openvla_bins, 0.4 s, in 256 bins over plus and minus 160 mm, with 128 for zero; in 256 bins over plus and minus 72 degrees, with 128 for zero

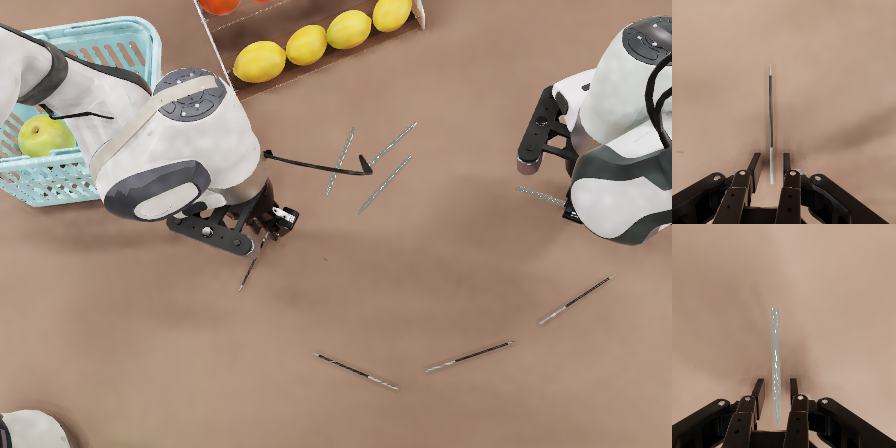R 344 -29 888, 12 40 91, 43 -84 32, 29. L -106 7 932, 12 39 91, -91 -32 26, 28. Camera 851, -12 -40 -91

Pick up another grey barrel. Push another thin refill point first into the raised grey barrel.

128 128 129 128 128 128 77 128 127 127 128 128 128 74
